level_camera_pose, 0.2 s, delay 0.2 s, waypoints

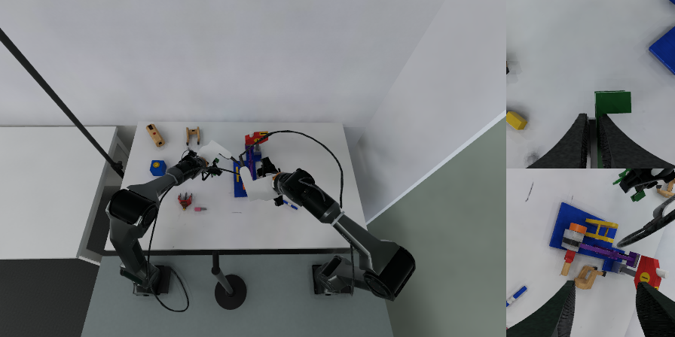R 42 719 371, -33 81 47, -33 -57 75, 48. L -162 899 545, 11 81 57, 83 25 -51, 12. Camera 980, 1 87 50, 100 -1 0
R510680343467581547467443575048 L460725386511581557583525449012

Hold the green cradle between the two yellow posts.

R510680340468579552450439562048 L464720385521571567570537439000
